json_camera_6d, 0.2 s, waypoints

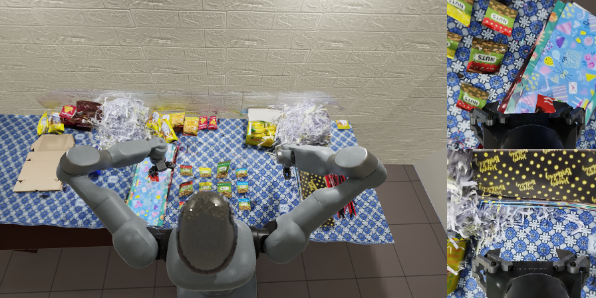R 344 113 1290, 16 31 94, 9 94 -33, 101. L -345 148 1305, -9 52 85, -91 30 -29, 101. Camera 1339, 1 -48 -88
{"right": {"position": [0.344, 0.113, 1.290], "rotation": [0.983, -0.139, -0.119, 0.093, 0.941, -0.326], "gripper": 0.101}, "left": {"position": [-0.345, 0.148, 1.305], "rotation": [0.403, 0.797, -0.450, -0.911, 0.299, -0.285], "gripper": 0.101}}

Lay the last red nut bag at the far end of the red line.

{"right": {"position": [0.344, 0.113, 1.290], "rotation": [0.983, -0.140, -0.118, 0.095, 0.940, -0.327], "gripper": 0.101}, "left": {"position": [-0.365, 0.159, 1.288], "rotation": [0.465, 0.789, -0.401, -0.879, 0.358, -0.315], "gripper": 0.102}}
